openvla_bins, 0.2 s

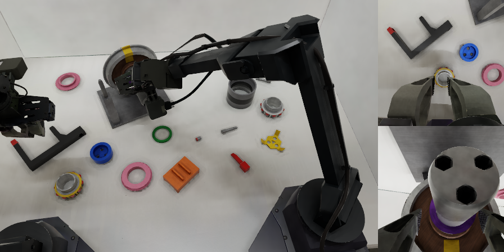R -145 -136 807, -28 -7 96, -90 36 -24, 67. L -345 16 611, -2 42 91, 99 -11 7, 19. Camera 715, -1 -56 -83

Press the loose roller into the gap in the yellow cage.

130 129 126 127 128 128 255 128 128 128 128 128 128 70
